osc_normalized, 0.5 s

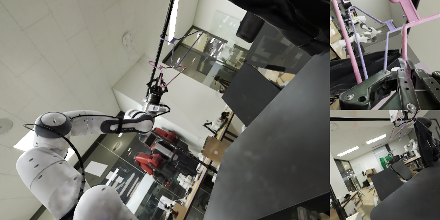R 693 -16 625, 64 -74 21, -39 -8 92, 7. Camera -53 -562 327, 68 71 19, 48 -23 -85

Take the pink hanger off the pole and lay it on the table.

[-0.184, 0.045, -0.278, 0.090, -0.091, -0.109, 1.00]
